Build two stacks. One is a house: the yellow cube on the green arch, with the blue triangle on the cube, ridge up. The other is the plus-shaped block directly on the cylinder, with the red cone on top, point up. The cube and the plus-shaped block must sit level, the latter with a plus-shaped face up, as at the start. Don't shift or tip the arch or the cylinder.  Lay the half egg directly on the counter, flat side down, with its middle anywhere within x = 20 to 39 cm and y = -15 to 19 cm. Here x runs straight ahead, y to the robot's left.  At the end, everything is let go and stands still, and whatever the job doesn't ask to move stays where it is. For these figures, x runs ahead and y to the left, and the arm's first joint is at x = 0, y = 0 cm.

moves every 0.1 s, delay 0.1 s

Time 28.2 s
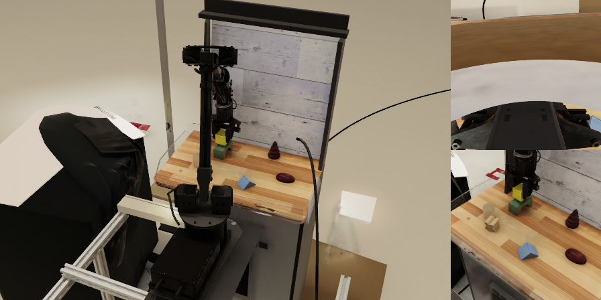C535 R502669498501600500410501543029

R501504500
R500504499
R500502500500500500523
R501501500500500500523
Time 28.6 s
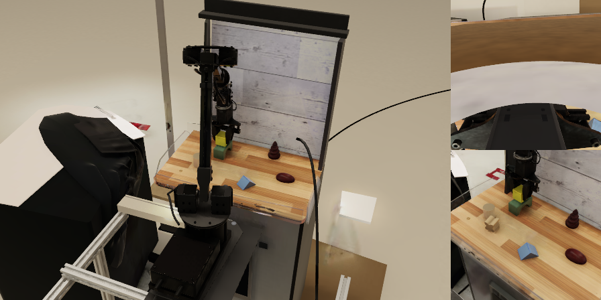C535 R502671498501600500410501543032

R501500500500500500515
hold
hold
hold
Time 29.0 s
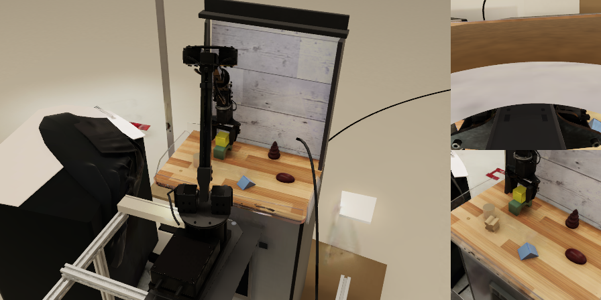C535 R503671498501600500410501543050

R501488500
R500475500
R498466496500498500500
R496460494502496500500
R487480477506489498489
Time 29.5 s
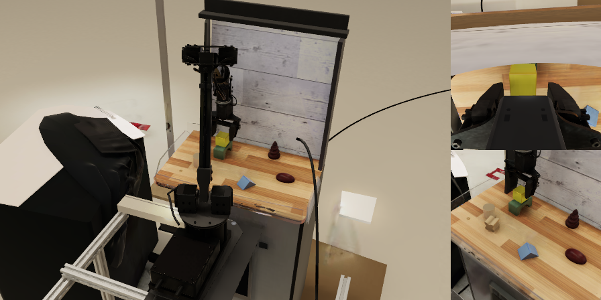C535 R502664495500600498410501543050

R478502459509482497489
R475514452507481497494
R477514459507483497500
R484512472505487498500
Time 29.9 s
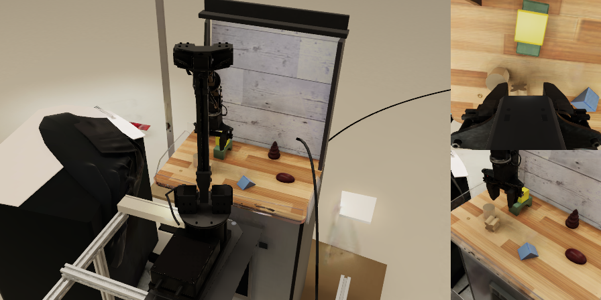C535 R496666480503600508403501526040

R488511481503490499500
R493512492502494499500
R497513497500496499500
R499510500
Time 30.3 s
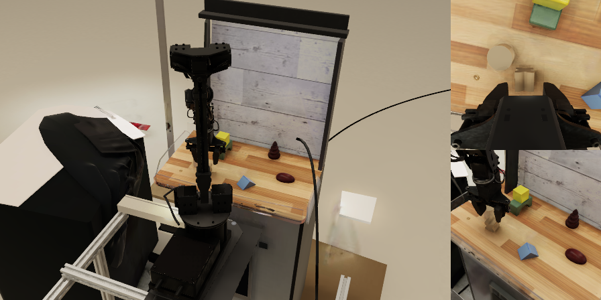C535 R492670474503599514401500517040

R499507498
R499504499
hold
hold
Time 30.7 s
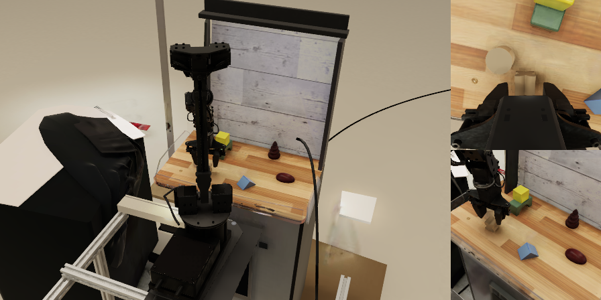C535 R492672474503599514401500517040

hold
hold
hold
hold
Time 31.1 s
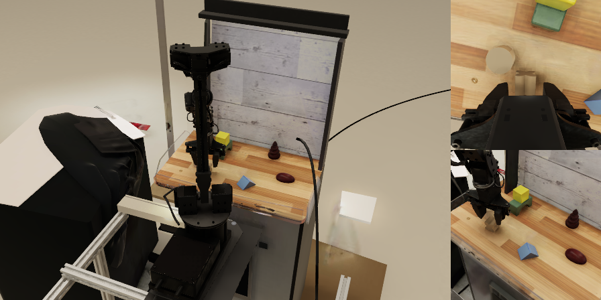C535 R492672474503599513401501516040

hold
R500508500
R500517500
R500519497
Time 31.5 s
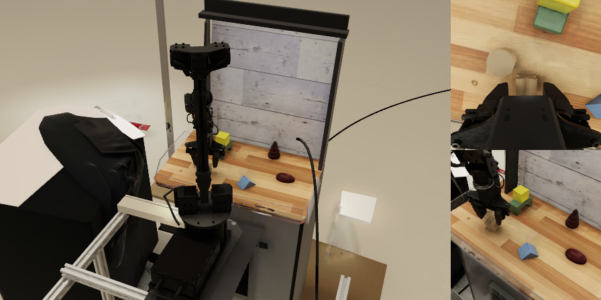C535 R492674475503599515401501515040

R500516497
R500509499
R500504499
R500501500500500500474
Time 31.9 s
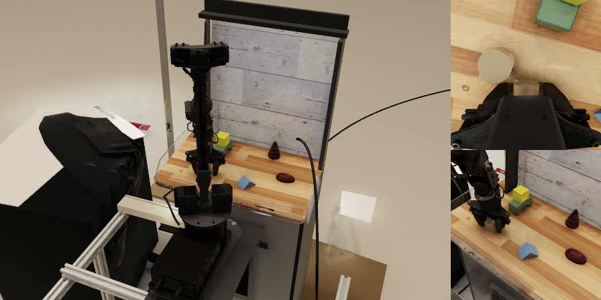C535 R492679474503599514401501514040

R500500500500500500474
R500500500500501500486
R501500500500501500490
R500500500500500500490
